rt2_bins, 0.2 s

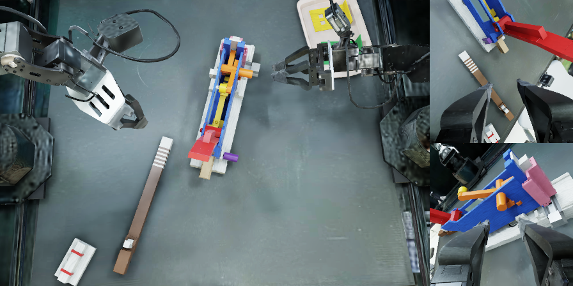R 128 -126 139, 7 97 -24, 74 -21 -64, 31. L 2 132 263, -11 -50 -86, -69 -59 43, 27. Camera -199 8 874, 24 0 -97, -4 -100 -1

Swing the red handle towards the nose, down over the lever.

0 128 128 128 128 128 128 123 123 125 129 124 107 109 143
